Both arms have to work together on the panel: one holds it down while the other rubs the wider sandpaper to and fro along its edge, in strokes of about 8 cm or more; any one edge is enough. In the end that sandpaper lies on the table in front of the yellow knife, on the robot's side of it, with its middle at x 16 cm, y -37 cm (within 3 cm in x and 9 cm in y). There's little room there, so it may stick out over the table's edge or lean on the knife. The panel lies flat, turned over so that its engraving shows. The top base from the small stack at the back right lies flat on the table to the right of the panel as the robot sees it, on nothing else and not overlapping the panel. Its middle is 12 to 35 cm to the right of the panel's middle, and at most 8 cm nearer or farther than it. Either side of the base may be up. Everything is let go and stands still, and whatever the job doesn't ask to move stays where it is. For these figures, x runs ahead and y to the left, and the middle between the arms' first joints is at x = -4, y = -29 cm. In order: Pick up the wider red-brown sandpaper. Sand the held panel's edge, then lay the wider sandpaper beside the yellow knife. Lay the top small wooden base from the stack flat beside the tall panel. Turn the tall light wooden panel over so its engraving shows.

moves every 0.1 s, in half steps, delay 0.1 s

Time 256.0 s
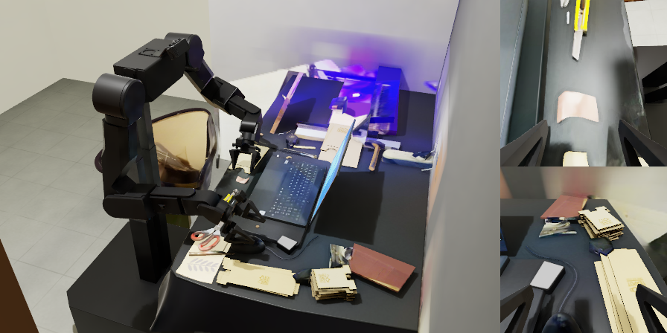C534 R504734512588536468466499406099e387733543 L488753619483576437406506532069e462706713

L479512466495490504500
L500520483498492501500
L494524495
L491530502
L486530501501498504500
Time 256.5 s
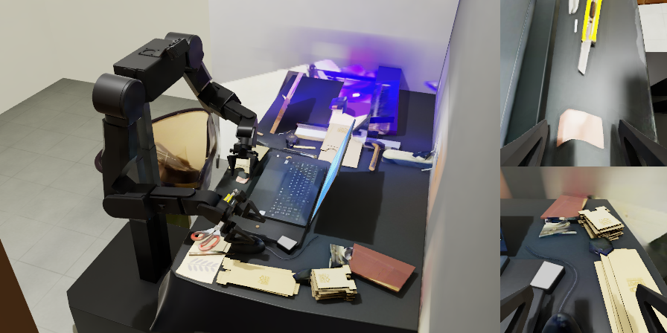C534 R504734512588536468466499406099e387733543 L487756613488575435404508527069e459710710

L483524498
L483518498499498506500
L502512503
L517510510
L516510508
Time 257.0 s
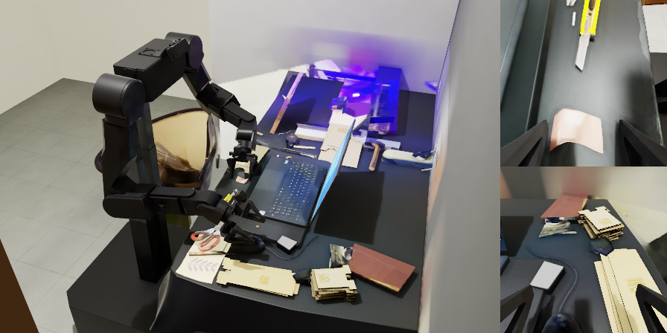C534 R504734512588536468466499406099e387733543 L487759613487574434404507527069e458711709

L509510508
L505510506
L505510506
L504510505
L504510505
L505510506
L505510506
L505512506
L505512506
L504510505
L504510505
L505510506
L503508508
L504506509
L503504510
L503502510
